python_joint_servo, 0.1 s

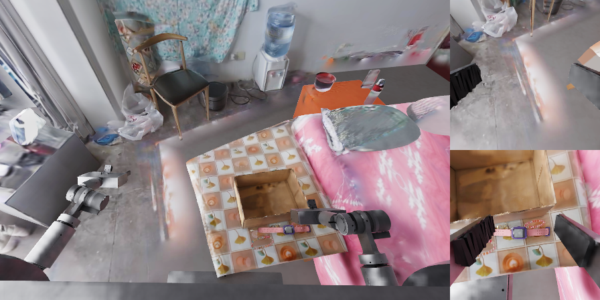R joints 86 -92 -81 -107 -12 75 4, 435 -323 206, 49 1 -87, 3 -100 0, 66. L joints 82 81 -92 -79 12 44 -18, 638 525 173, 73 0 -68, -2 -100 -1, 96. Torso joints 14. Base. Camera 64 0 1046, 64 1 -77, 1 -100 0
right.servo_j([1.509, -1.610, -1.417, -1.872, -0.202, 1.304, 0.074])
right.gripper.move(0.066)
left.servo_j([1.437, 1.411, -1.609, -1.387, 0.217, 0.764, -0.321])
left.gripper.move(0.096)
torso.move(0.014)
base.move(0.000, 0.000, 0.000)

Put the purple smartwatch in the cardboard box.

right.servo_j([1.465, -1.627, -1.448, -1.766, -0.236, 1.180, 0.135])
